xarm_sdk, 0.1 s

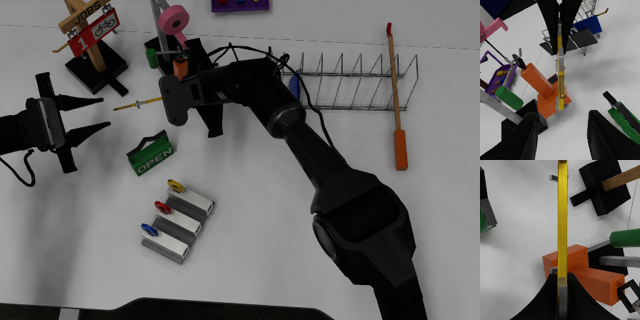R 477 77 150, 32 54 -77, 80 28 53, 5. L 410 213 178, 50 -80 -33, -80 -28 -53, 35. Camera 4 -54 954, 40 3 -92, 7 -100 0
right.set_servo_cartesian([476.5, 76.9, 149.7, 145.4, -19.9, 122.8])
right.set_gripper_position(42)
left.set_servo_cartesian([409.7, 213.1, 177.6, -122.0, -51.0, -121.8])
left.set_gripper_position(298)

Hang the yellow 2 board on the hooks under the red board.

right.set_servo_cartesian([476.5, 76.9, 149.7, 145.4, -19.8, 122.8])
right.set_gripper_position(0)
left.set_servo_cartesian([420.7, 194.5, 171.4, -121.8, -51.0, -121.7])
left.set_gripper_position(289)
